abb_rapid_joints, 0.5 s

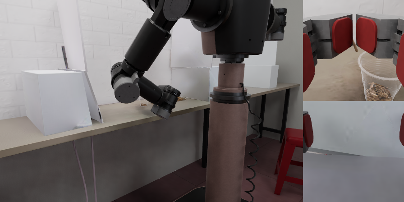R joints 1 117 -74 84 -47 -148 -113, 420 -416 311, 31 1 -95, -95 0 -31, 106. L joints 56 74 23 -81 60 80 -124, 515 116 104, 96 -26 -9, -26 -97 -2, 7. Camera -456 808 258, 76 -62 -19, -64 -77 0
T_ROB_R: MoveAbsJ [0.7,116.9,-73.5,84.0,-47.3,-147.9,-113.4], vmax, fine, tool0;
T_ROB_R: g_MoveTo 106.0;
T_ROB_L: MoveAbsJ [56.2,74.3,22.6,-80.6,60.1,79.6,-123.6], vmax, fine, tool0;
T_ROB_L: g_MoveTo 7.4;

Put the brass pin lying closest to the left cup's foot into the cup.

T_ROB_R: MoveAbsJ [0.3,116.8,-73.7,84.6,-47.6,-148.0,-113.9], vmax, fine, tool0;
T_ROB_L: MoveAbsJ [55.2,76.0,24.8,-79.9,59.1,80.2,-123.7], vmax, fine, tool0;
T_ROB_L: g_MoveTo 7.0;
